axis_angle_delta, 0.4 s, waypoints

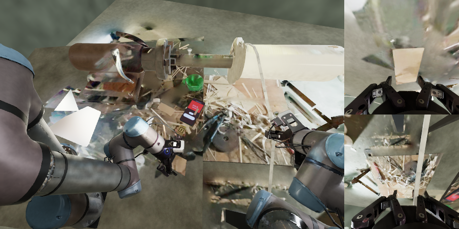R 362 -359 110, 51 0 -86, 0 100 0, 50. L 209 26 8, -23 -53 -82, 92 -39 -1, 81. Camera 74 -7 744, 47 12 -88, 12 -99 -7

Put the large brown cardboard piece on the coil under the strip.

right position: 0.0 0.0 0.0; rotation: 0.44 0.90 0.01 0.1; gripper: 5.0
left position: 0.2 -0.1 0.0; rotation: 0.30 0.86 -0.41 0.1; gripper: 7.9
